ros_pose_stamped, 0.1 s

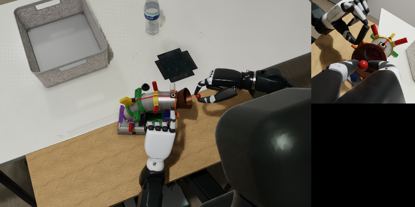R 423 -130 204, 0 91 -41, 89 19 42, 12, tips -22 58 215, -15 88 209, -21 60 145, -42 70 137, -64 81 133. L 403 -36 192, 68 -73 7, -8 2 100, 53, tips 23 78 187, 16 151 183, 26 99 132, 45 106 120, 66 117 112. Camera -4 184 1107, 44 -18 -88, -38 -93 0
right_pose: {position: {x: 0.4225, y: -0.1302, z: 0.2038}, orientation: {x: -0.435, y: -0.719, z: -0.465, w: 0.280}}
right_gripper: {position: 0.0121}
right_thumb: {thumb_x: -0.0216, thumb_y: 0.0583, thumb_z: 0.2152}
right_index: {index_x: -0.0146, index_y: 0.0884, index_z: 0.2087}
right_middle: {middle_x: -0.0210, middle_y: 0.0598, middle_z: 0.1451}
right_ring: {ring_x: -0.0418, ring_y: 0.0699, ring_z: 0.1365}
right_little: {little_x: -0.0639, little_y: 0.0808, little_z: 0.1334}
left_pose: {position: {x: 0.4027, y: -0.0361, z: 0.1924}, orientation: {x: 0.639, y: 0.236, z: 0.281, w: 0.676}}
left_gripper: {position: 0.0535}
left_thumb: {thumb_x: 0.0225, thumb_y: 0.0780, thumb_z: 0.1869}
left_index: {index_x: 0.0164, index_y: 0.1506, index_z: 0.1830}
left_middle: {middle_x: 0.0261, middle_y: 0.0986, middle_z: 0.1321}
left_ring: {ring_x: 0.0453, ring_y: 0.1061, ring_z: 0.1197}
left_little: {little_x: 0.0662, little_y: 0.1166, little_z: 0.1119}

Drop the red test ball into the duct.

right_pose: {position: {x: 0.4265, y: -0.1253, z: 0.1988}, orientation: {x: -0.432, y: -0.722, z: -0.463, w: 0.279}}
right_gripper: {position: 0.0000}
right_thumb: {thumb_x: -0.0215, thumb_y: 0.0576, thumb_z: 0.2154}
right_index: {index_x: -0.0146, index_y: 0.0887, index_z: 0.2089}
left_pose: {position: {x: 0.4028, y: -0.0362, z: 0.1925}, orientation: {x: 0.640, y: 0.236, z: 0.281, w: 0.675}}
left_gripper: {position: 0.0056}
left_thumb: {thumb_x: 0.0225, thumb_y: 0.0779, thumb_z: 0.1869}
